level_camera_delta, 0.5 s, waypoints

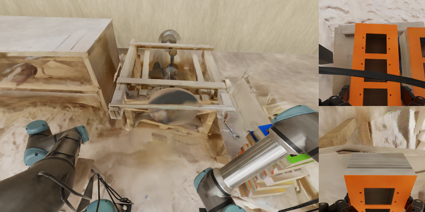R 769 835 494, -52 85 11, -20 0 -98, 82. L -519 829 290, -5 97 -25, -98 0 19, 88. Camera 896, 1 73 68, 100 -1 0

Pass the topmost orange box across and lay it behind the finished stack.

R500521498500500500505 L501512500499500500482
